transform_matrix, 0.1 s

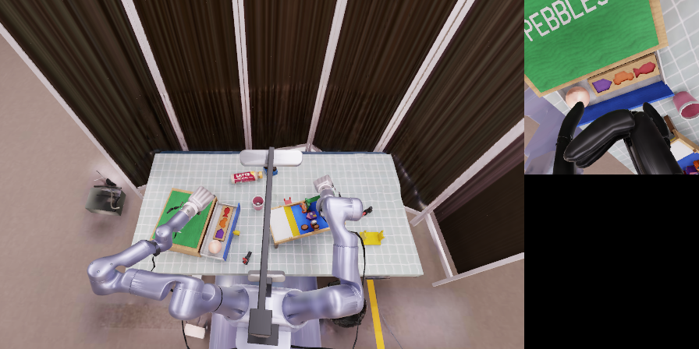R 490 -260 161, -28 4 -96, 94 23 -27, 20, tips -27 95 106, -49 112 132, -43 80 79, -55 82 65, -70 76 55. L 396 281 210, -9 -15 -98, 83 -55 0, 70, tips 32 81 127, 50 137 140, 44 69 83, 55 73 67, 70 70 57. Camera -106 -2 1348, 51 3 -86, 4 -100 -1
right matrix: -0.209 0.936 -0.283 0.490 0.973 0.229 0.039 -0.260 0.101 -0.267 -0.958 0.161; gripper: 0.020; thumb: -0.027 0.095 0.106; index: -0.049 0.112 0.132; middle: -0.043 0.080 0.079; ring: -0.055 0.082 0.065; little: -0.070 0.076 0.055
left matrix: 0.544 0.834 -0.093 0.396 0.821 -0.552 -0.148 0.281 -0.175 0.004 -0.985 0.210; gripper: 0.070; thumb: 0.032 0.081 0.127; index: 0.050 0.137 0.140; middle: 0.044 0.069 0.083; ring: 0.055 0.073 0.067; little: 0.070 0.070 0.057

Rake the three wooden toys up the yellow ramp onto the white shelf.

right matrix: -0.205 0.938 -0.281 0.495 0.973 0.226 0.045 -0.279 0.105 -0.264 -0.959 0.161; gripper: 0.000; index: -0.048 0.111 0.132
left matrix: 0.544 0.834 -0.093 0.395 0.821 -0.552 -0.149 0.281 -0.175 0.005 -0.984 0.210; gripper: 0.073; thumb: 0.032 0.081 0.126; index: 0.050 0.136 0.140
